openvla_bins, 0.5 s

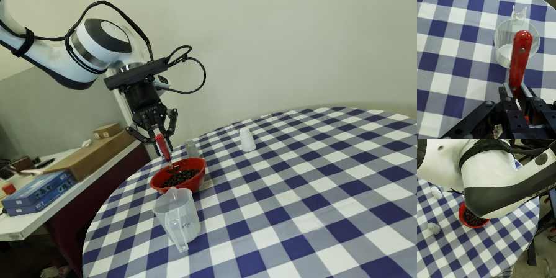R -99 27 586, 41 87 -26, -91 38 -16, 14. Camera 326, -31 -90 -31

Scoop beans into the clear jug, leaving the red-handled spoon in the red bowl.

136 150 139 128 128 128 1
